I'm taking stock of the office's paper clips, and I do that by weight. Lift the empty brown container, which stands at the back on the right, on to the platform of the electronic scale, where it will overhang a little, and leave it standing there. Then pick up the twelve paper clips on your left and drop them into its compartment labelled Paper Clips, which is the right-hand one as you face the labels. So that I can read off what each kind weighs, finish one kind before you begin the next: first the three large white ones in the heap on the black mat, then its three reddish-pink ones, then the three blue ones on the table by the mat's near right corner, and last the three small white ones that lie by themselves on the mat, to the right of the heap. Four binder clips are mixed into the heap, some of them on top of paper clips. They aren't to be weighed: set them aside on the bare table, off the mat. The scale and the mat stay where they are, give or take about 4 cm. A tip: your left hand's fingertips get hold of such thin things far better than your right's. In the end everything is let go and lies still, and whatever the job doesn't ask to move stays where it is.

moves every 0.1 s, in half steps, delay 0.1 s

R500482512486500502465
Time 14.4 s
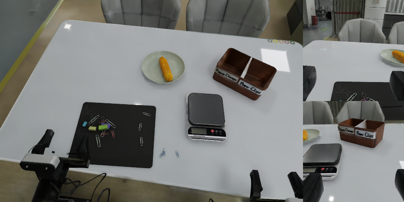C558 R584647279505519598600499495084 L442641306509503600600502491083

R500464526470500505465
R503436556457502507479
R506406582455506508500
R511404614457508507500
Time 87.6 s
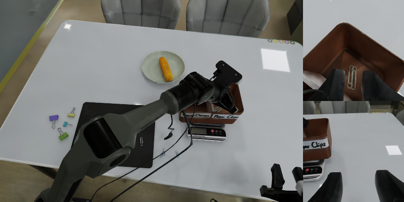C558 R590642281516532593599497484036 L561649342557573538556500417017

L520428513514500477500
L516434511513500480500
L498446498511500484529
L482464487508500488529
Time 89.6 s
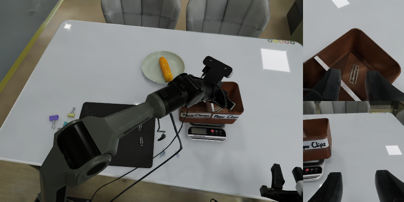C558 R590642281516532593599497484036 L554640341558567546567493426026

L339522497444410505500
L333536496442410506500
L328552493442410508500
L330578490445418509500
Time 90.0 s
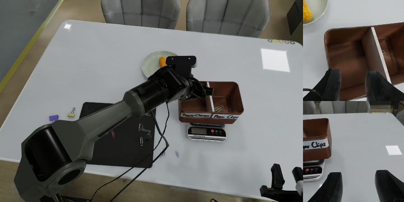C558 R590642281516532593599497484036 L528639340534581548594474476026

L336598487447424511500
L341612483449430511500
L344616480449434511500
L346618478449436511500
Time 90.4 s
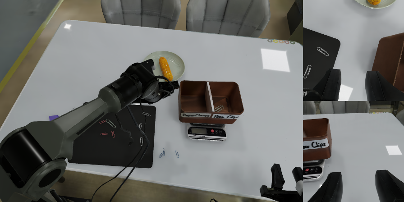C558 R590642281516532593599497484036 L503650339517591538594473522026

L346618476449436509500
L347618471449436509500
L349618469446436507500
L373616467450446506500
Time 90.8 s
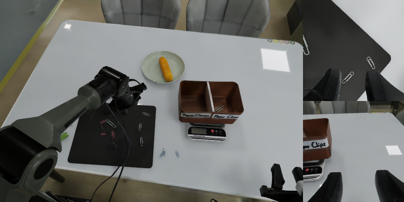C558 R590642281516532593599497484036 L479663339507597523579481558026

L395618465454456506500
L433606463463472506500
L463592462469484507500
L481566463473492507500
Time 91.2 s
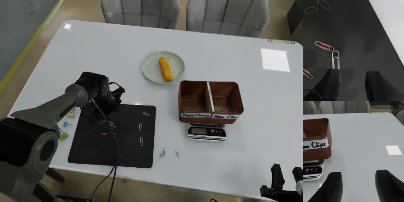C558 R590642281516532593599497484036 L464676339504599513564488576026

L485550462475496506500
L487540460475496506500
L487538458475498506500
L487538458475498506500
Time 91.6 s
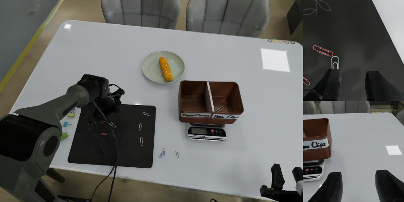C558 R590642281516532593599497484036 L464678339504599513563488577026

L487538458475498506500
L487532462477498506500
L491518469483498505500
L494508479489498504500
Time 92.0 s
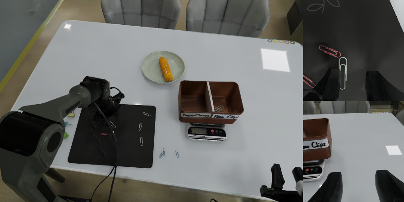C558 R590642281516532593599497484036 L463682336502600506563494577026

L496504489494498501500
L499502494
hold
hold
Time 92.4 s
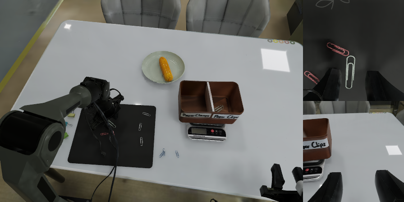C558 R590642281516532593599497484036 L463683334502600503562497578026

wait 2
L500504502502498500493
L501508504504496501493
L501512506
L501514508
L502514510
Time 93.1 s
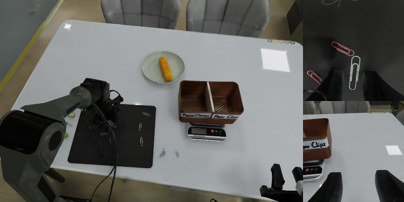C558 R590642281516532593599497484036 L462684333501600501560498580020

L502512510
L502512510
L502512510
L500500500500500500500
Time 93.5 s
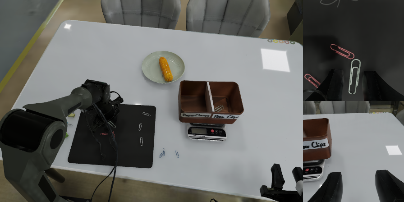C558 R590642281516532593599497484036 L462685333501600502560498580020

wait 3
L502504502
L502504502
L500504502502500500488
L500504502500500500488
L500504502500500500494
L500504502
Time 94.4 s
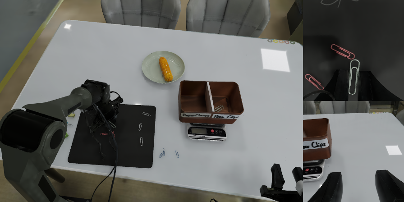C558 R590642281516532593599497484036 L462685333501600502560498580008

L501504504
L501504504
L500496502
L500488500
L500470500
L501452504
L503440504
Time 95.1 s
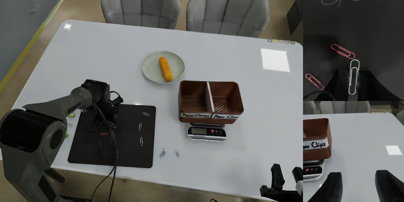C558 R590642281516532593599497484036 L462685333501600501560498580008

L503434504
L500450502
L498466500
L498478500
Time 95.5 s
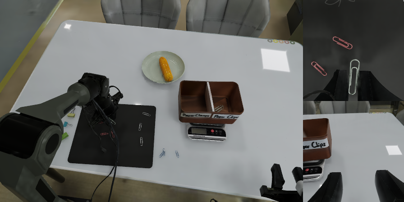C558 R590642281516532593599497484036 L463678333501600500560499580008

L498480502
L498480502
L498480502
L498484502
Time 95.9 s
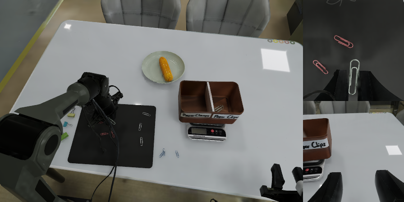C558 R590642281516532593599497484036 L463678333501600500560499580008

L498492502
hold
hold
hold
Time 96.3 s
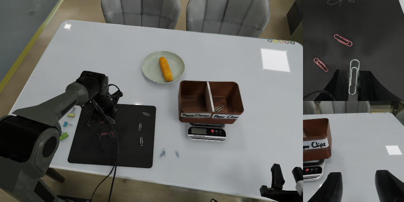C558 R590642281516532593599497484036 L463676333502600501560498580008

L524484498508512501495
L550466496514524500495
L592440490524542500495
L624424487532554499507
L639412484536562500500
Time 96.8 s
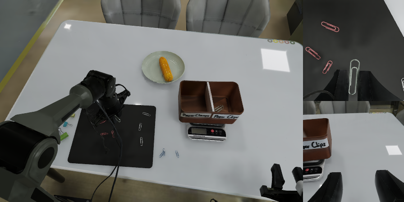C558 R590642281516532593599497484036 L472669333502599510571491570008

L643410482536564500500
L641408482536564500500
L641406482538564500500
L643404482540566499500
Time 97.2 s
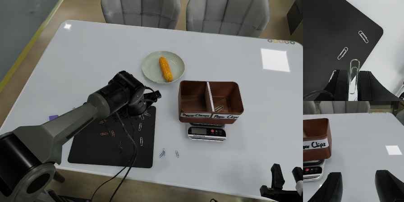C558 R590642281516532593599497484036 L494655329508596526590481540008

L645402481542568499500
L653418480544572499500
L659434479549578500500
L669456477553584499500
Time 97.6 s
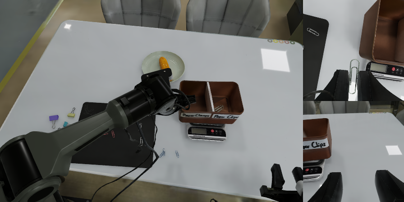C558 R590642281516532593599497484036 L517641325521590539597477500008

L679464478556588495500
L684464487559592492500
L688458494563594489500
L664452543561586488500
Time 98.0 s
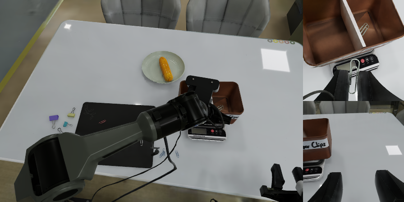C558 R590642281516532593599497484036 L543640321539581544586485452008

L638444586558578486500
L601458605544554484500
L571468610533534482500
L552470580523516480500
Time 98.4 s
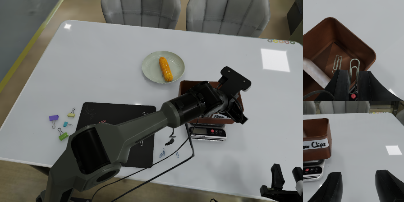C558 R590642281516532593599497484036 L562643332554573540560499420008

L542464556519510479500
L534446531516506475514
L531430515516506475508
L528424509516504475500
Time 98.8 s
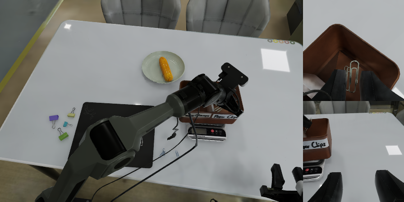C558 R590642281516532593599497484036 L564649340555574539556501417016

L524422510516502475500
L524424510514502475500
L524426510514502475500
L520432509514502477500
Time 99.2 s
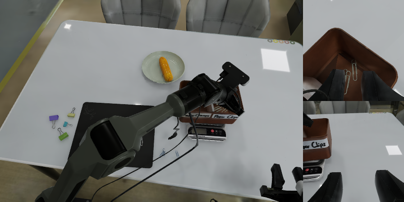C558 R590642281516532593599497484036 L565648341557572539556501417017

L500446498511502482529
L482464487508500488529
L482484489503500495517
L491498495
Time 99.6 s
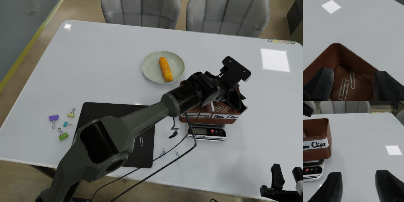C558 R590642281516532593599497484036 L565640340563565542555501417044

hold
L500504500
L502504502
L502502502
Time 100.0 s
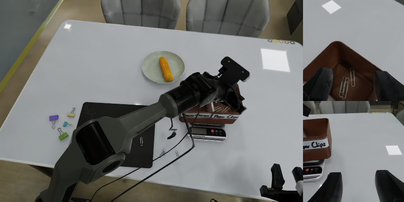C558 R590642281516532593599497484036 L564639339563565542555501417045

hold
hold
hold
hold
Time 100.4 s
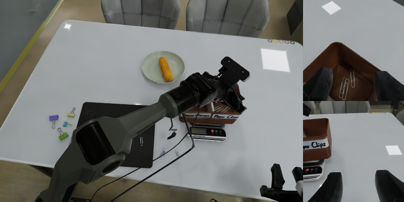C558 R590642281516532593599497484036 L565639340563565543555501417045

hold
L471506499495500507477
L441508498492502514477
L396510497486504525488
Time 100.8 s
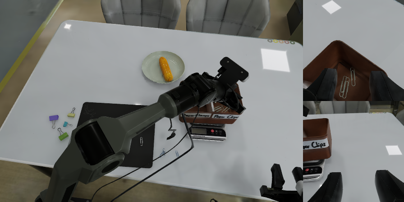C558 R590642281516532593599497484036 L563640339562566542555501417029

L364512497479506534500
L344516492476506539500
L340522489473506541500
L341534484470506540500
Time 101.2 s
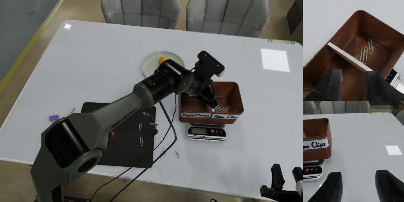C558 R590642281516532593599497484036 L541639340552578536554502416023

L342546480470508540500
L348566479470508538500
L354582478472508535500
L358596478471506533500
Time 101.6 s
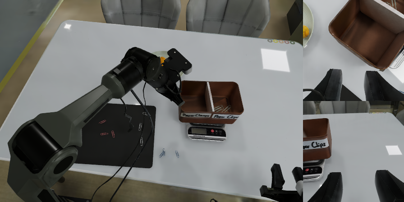C558 R590642281516532593599497484036 L515642340538589527552504415023

L360602475471506531500
L361604473469506530500
L363606473468506528500
L363606473468506528500
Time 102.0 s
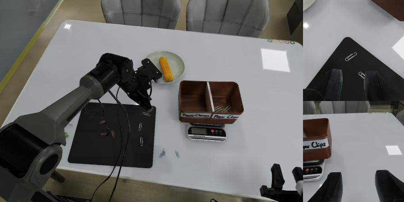C558 R590642281516532593599497484036 L491654340525595519551504414023

L363604471468506528500
L361604473468506528500
L359606471469506530500
L381610470468506526500
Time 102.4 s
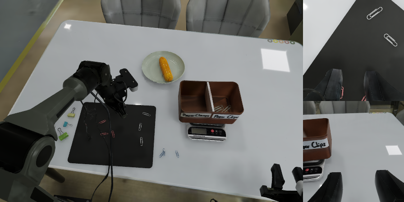C558 R590642281516532593599497484036 L469665339513598512549504413023

L401614466467506522500
L439600464470504515500
L465586461473504509500
L483562460475502506500
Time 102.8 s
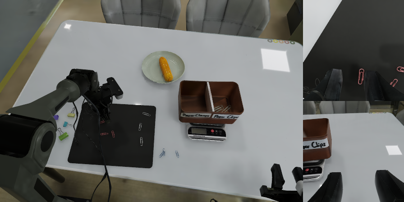C558 R590642281516532593599497484036 L455677340505600508548505412023

L491546461476502504500
L491538459476502504500
L491536457474502504500
L493536457474502504500
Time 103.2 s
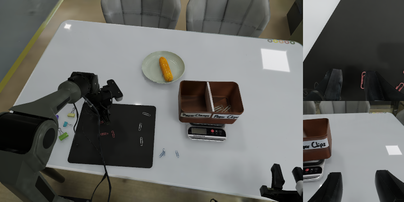C558 R590642281516532593599497484036 L455679340504600508547505412023

L493534457474500504500
L493528461476500504500
L495518468482500503500
L496508478488500502500
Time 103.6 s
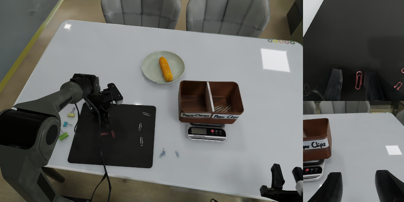C558 R590642281516532593599497484036 L454682338503600503547501412023

L498504488494500501500
L499502494
hold
hold
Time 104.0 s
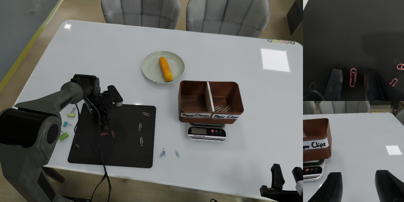C558 R590642281516532593599497484036 L454683335503600498547497412023

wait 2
L496502503502498500493
L494504503502496500493
L495508505
L497512507
L499514508
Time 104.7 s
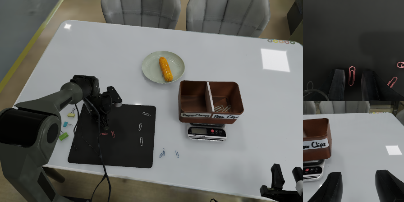C558 R590642281516532593599497484036 L453684335502600497547496412017

L499514508
L502512510
L500500500500500500500
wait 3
L501502504
L501504504
L500504502502500500489
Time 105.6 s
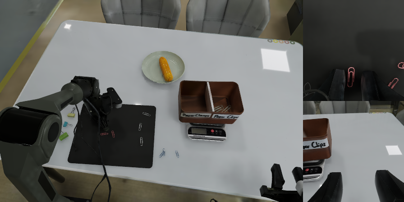C558 R590642281516532593599497484036 L453685334502600496548496412017

L500504502502500500489
L502504500
hold
L502504498
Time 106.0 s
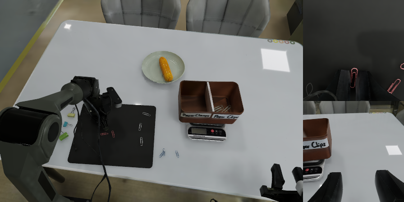C558 R590642281516532593599497484036 L453685335502600497548497412005

hold
L502494498498500500507
L502486498
L500470500
L500452498
L500440502
L501432508
L501448508
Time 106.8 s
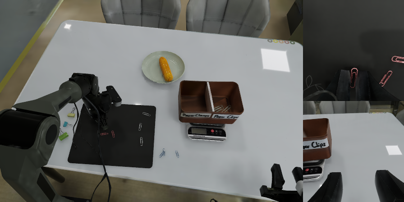C558 R590642281516532593599497484036 L453681334502600495547494412005

L499466506
L499478506
L499482506
L499482506
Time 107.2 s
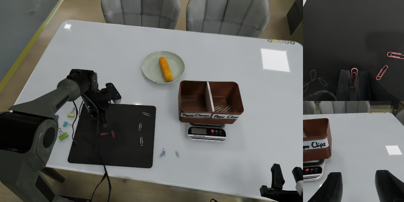C558 R590642281516532593599497484036 L453678334502600495547494412005

L499482506
L499484506
L499490504
L500496502
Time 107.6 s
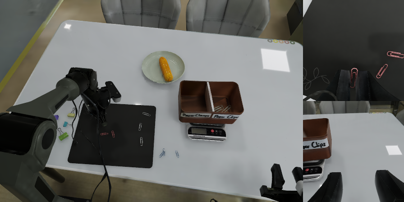C558 R590642281516532593599497484036 L453676334502600496547495412005

hold
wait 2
L528484497503500495500
L556468493507498491500
L601444487511498484500
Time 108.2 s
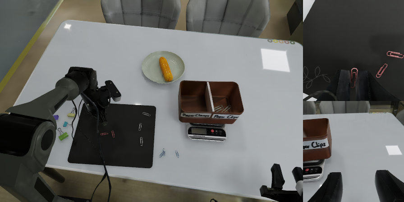C558 R590642281516532593599497484036 L454675335502600497548496412005

L639428480514496475500
L658418477515496471500
L664414474517496469500
L666412474517494469500
